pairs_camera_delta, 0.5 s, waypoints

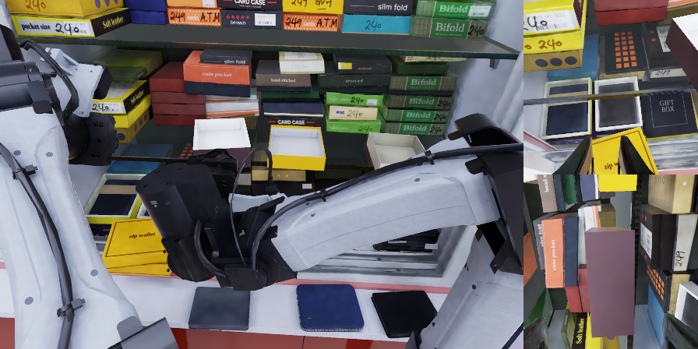R -64 -1 520, 6 -51 86, -2 86 52, 70. L -237 -49 496, 5 -3 100, 99 10 -5, 18. Camera 538, 2 -83 -55

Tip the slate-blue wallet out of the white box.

R: position x=+1 y=+2 z=+1 rotation rx=-0.1 ry=+0.0 rz=-0.4 grip=+1 | L: grip=+1
